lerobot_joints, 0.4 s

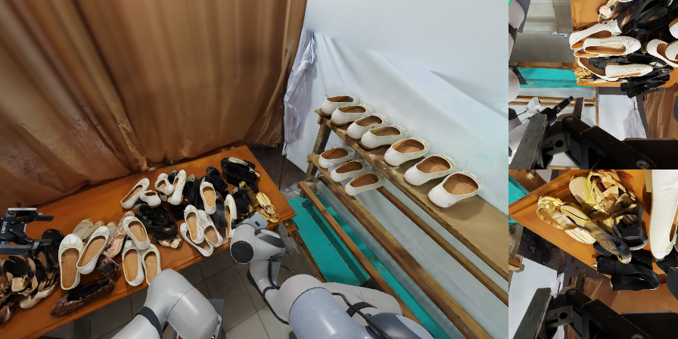R joints -9 -39 67 -155 -16 161 75, 353 71 232, 71 -5 -70, 4 100 -4, 82. L joints -37 -63 72 -85 14 63 89, 174 693 465, 36 -61 -71, 86 51 0, 88. Camera -129 70 1092, 68 -2 -73, 0 -100 3
{"right_j1.pos": -9.3, "right_j2.pos": -38.6, "right_j3.pos": 67.0, "right_j4.pos": -155.1, "right_j5.pos": -16.1, "right_j6.pos": 160.8, "right_j7.pos": 75.2, "right_grip.pos": 94, "left_j1.pos": -36.7, "left_j2.pos": -63.3, "left_j3.pos": 71.9, "left_j4.pos": -84.6, "left_j5.pos": 14.4, "left_j6.pos": 63.5, "left_j7.pos": 89.1, "left_grip.pos": 100}

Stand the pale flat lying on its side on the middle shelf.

{"right_j1.pos": -39.5, "right_j2.pos": -42.2, "right_j3.pos": 95.9, "right_j4.pos": -147.5, "right_j5.pos": -23.0, "right_j6.pos": 181.5, "right_j7.pos": 79.4, "right_grip.pos": 94, "left_j1.pos": -36.7, "left_j2.pos": -63.3, "left_j3.pos": 71.9, "left_j4.pos": -84.6, "left_j5.pos": 14.4, "left_j6.pos": 63.5, "left_j7.pos": 89.1, "left_grip.pos": 100}
